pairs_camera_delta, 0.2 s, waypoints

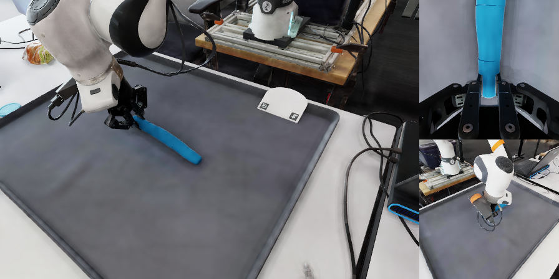R -188 -46 691, 20 48 85, -55 78 -30, 19. Camera 474, -6 -69 -72

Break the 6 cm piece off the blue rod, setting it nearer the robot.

position x=-2 y=-7 z=-5 rotation rx=+5.8 ry=+0.9 rz=+3.7 grip=-19
